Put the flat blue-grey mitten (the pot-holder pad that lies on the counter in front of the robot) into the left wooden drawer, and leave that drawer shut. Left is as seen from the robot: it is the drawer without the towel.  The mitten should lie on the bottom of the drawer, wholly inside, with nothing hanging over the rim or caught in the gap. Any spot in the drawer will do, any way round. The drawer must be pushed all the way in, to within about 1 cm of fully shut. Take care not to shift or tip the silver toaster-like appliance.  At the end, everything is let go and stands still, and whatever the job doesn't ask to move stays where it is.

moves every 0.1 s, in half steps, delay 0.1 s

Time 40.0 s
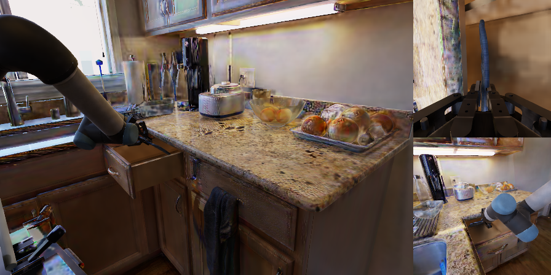C519 R431594510557567547448574458007

R486574485485500516493
R484590483479500523493
R485602481475500528491
R487608482472500531490
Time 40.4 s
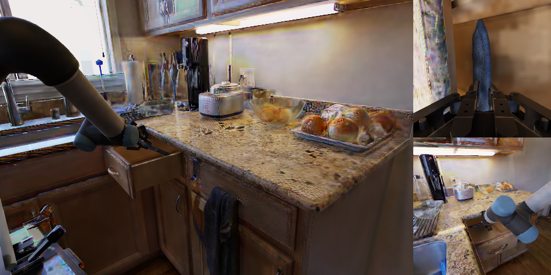C519 R429601509553573544443568454012

R489608482472502531488
R488606484472502531486
R490600483475500528528
R490592483476500526524
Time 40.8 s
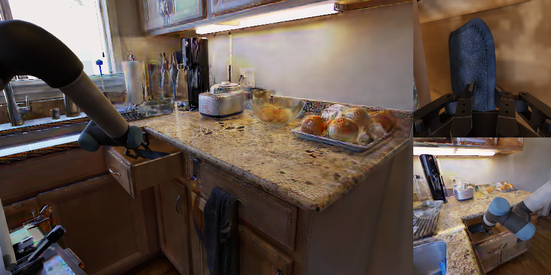C519 R427610508544582537436558449023

R490572483479500523519
R490554483479500521516
R490536485484500518514
R492524485485500514509
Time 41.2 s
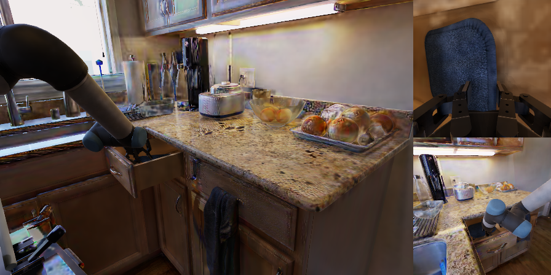C519 R426618506536588530432547444040

R496514491491502510500
R500508494494502507500
hold
hold
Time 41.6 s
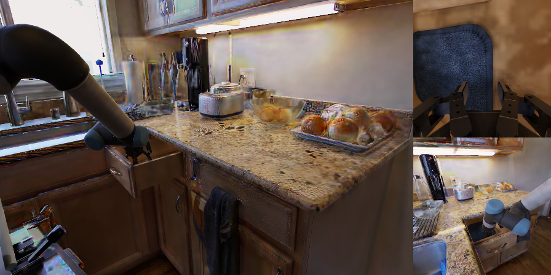C519 R425621505532591526429541442044

R504498501
R503498503
R503496503
hold
